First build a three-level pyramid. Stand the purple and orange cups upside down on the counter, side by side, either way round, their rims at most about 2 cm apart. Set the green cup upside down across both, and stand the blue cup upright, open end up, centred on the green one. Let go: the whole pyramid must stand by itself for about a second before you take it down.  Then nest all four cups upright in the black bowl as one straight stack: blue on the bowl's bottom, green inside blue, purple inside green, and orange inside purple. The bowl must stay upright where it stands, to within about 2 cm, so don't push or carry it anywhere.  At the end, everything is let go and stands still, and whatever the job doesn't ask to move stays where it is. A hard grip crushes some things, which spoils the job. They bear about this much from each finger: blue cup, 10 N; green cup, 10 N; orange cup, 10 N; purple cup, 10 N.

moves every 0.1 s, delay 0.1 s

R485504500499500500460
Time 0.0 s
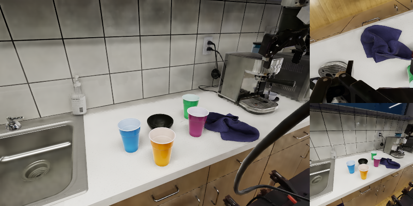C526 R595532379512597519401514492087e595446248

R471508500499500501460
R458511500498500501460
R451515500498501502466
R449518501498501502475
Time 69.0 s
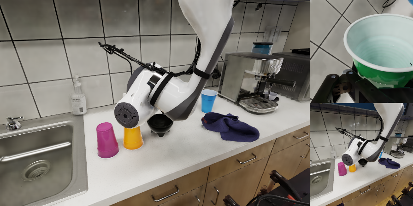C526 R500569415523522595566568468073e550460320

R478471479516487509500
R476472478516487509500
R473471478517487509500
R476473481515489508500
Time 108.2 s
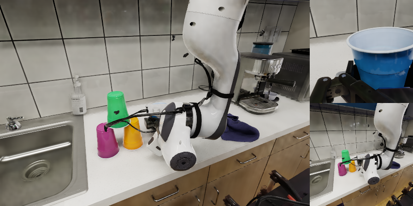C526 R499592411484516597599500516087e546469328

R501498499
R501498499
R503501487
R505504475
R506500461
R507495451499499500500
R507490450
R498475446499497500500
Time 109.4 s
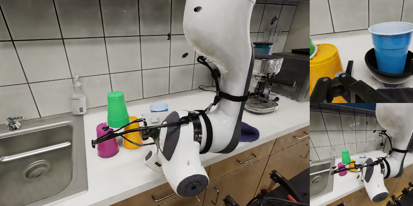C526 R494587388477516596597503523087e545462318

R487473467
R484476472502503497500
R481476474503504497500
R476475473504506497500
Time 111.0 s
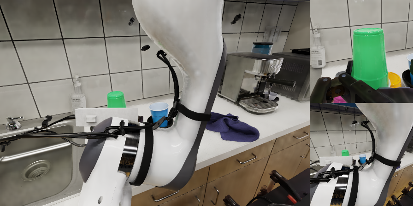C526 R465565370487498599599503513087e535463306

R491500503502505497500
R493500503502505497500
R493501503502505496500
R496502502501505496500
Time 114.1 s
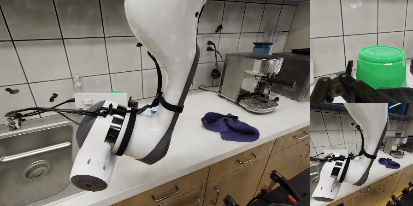C526 R461560389496493600600500504086e533468311

R495505503497496500484
R495505503497496500494
R497503504498497500500
R499501503
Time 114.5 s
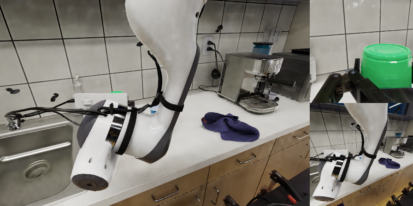C526 R460561389493494600600500507068e533468311

hold
hold
R500499497
R500498497
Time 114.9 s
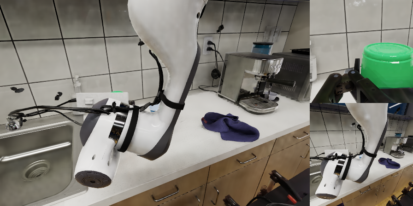C526 R460562390492495600600500508068e534468312

R501498498
R502502499
R502505499
R502508500
R502511500
R502514500
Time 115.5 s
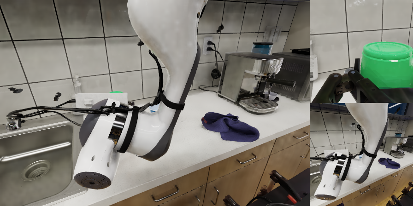C526 R459562390492495600600500508068e533468312

R501517500
R501514500
R500511501
R501510501
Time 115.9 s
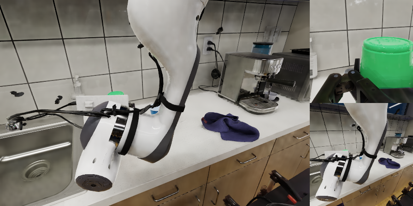C526 R460564389492496600600499508068e533468312

R501510501
R501493501
R501475501
R509468495498505503500
R517463488494509505500
R530472481491513505500
R539482475489515506500
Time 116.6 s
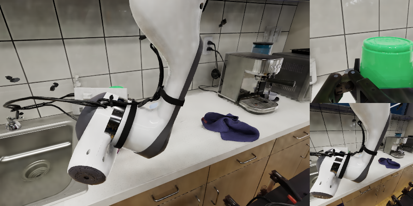C526 R461558389497497600600503504068e536465311

R533490481492511527500
R523495488497508549500
R515497495501506563500
R512500498501505551500
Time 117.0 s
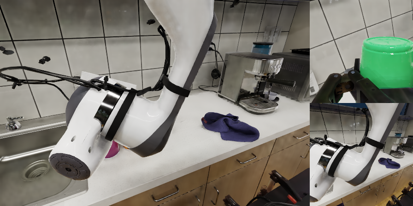C526 R467554384506504600595531493068e540460307

R509500499502505556500
R507499498503505563500
R506498497504505570500
R506498497503505555500e502496494
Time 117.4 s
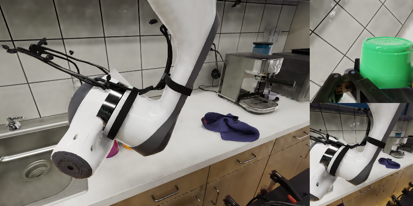C526 R468555384506505600561579492068e541459308

R506497498504505558500e501496494
R506497498505505564500
R506497498505506570500
R506497498504505554500
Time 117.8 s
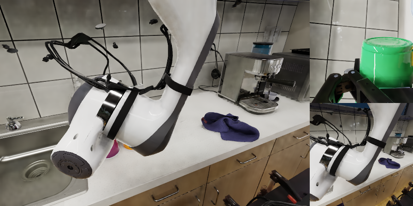C526 R468555384506506600504600494068e541459308

R506496498504505557500
R506496498505505563500
R506496498505506570500
R506496498504505554500
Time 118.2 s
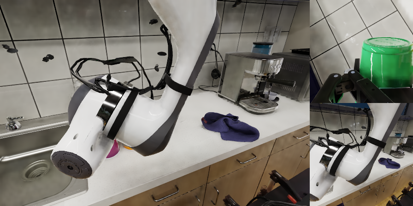C526 R468555384506506600445584498068e541459308

R506496498505505556500
R507496498505506563500
R520503496503510550500
R534511495499515534500
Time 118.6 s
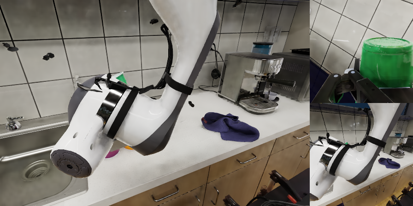C526 R468556384506507600408538503068e541459309

R540514494497516519500
R543518495496517511500
R544521497496517508500
R545524499496517507500
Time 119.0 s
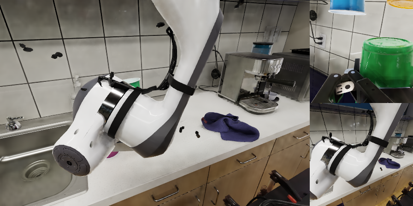C526 R478561383517514598402517514068e542459310

R546527500496518506500
R546529500496518506500
R545530499496518506500
R545531497497518507500
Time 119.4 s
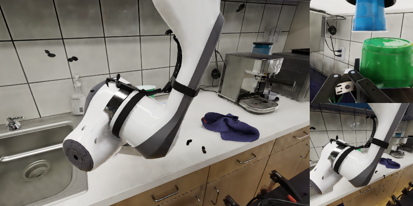C526 R490568384530520593405511528068e543460313

R544531496498518507500
R542530495498517506500
R532523495498514504500
R526521495499512503500
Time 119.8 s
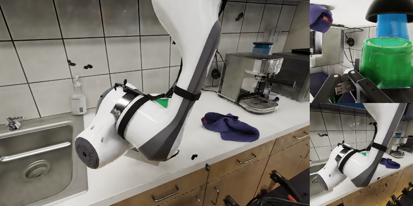C526 R501577384542526587409505542068e543462316

R521520495499511503500e491509503
R518520495499511503500e490510502
R514519495499510503500
R509516495500508503500
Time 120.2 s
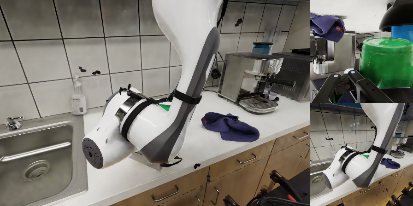C526 R508582384548528583413503550068e542464318

R506514495500507502500
R505513496500507502500
R505513496499507501500
R505512496499506501500
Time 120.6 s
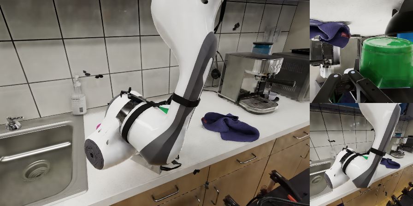C526 R510585383551530580416501554068e541466320

R505512496499506501500
R504509496500505501500
R502507497500504500500
R501505497500504500500
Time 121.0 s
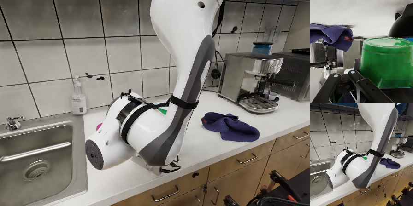C526 R511587383553531579417500556068e541467320

R501504497500503500500
R501503497500503500510
R501503497500503500510
R500503497500503499507
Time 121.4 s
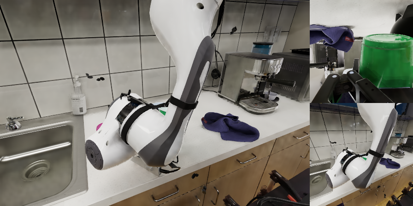C526 R511588383554531578418499557075e540467320

R500503498
hold
hold
R501499501
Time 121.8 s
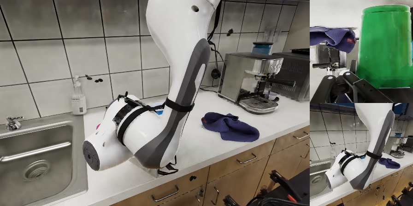C526 R511589382555531577419500558079e539468320

R501498501
R501497500
R501497500
R501497500
R501497500
R501497500
R501498500
hold
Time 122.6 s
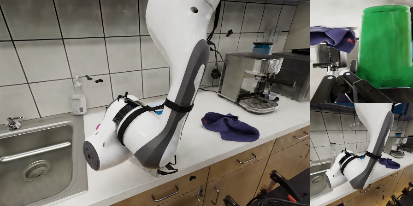C526 R511589382556531577419500559079e539468320

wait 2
R496507494
R492514488
R489518484
R487519482
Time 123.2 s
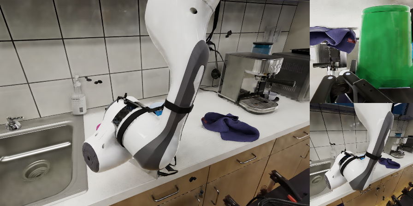C526 R511590381556531577419501558079e538469320

R488519484
R489518487
R493514492
R496509496e493507498
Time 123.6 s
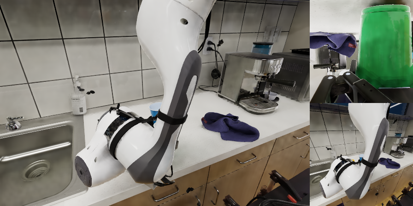C526 R508594376555530578418502558079e534472320

R497508498e495504498
R498508499
R499508500
R499508501
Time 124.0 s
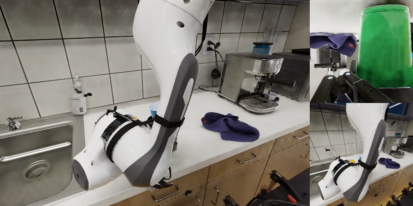C526 R507594375556530577419502558079e533473320

R499507501500500502508
R499507500499500502508
R499506500499500502507
R499503500
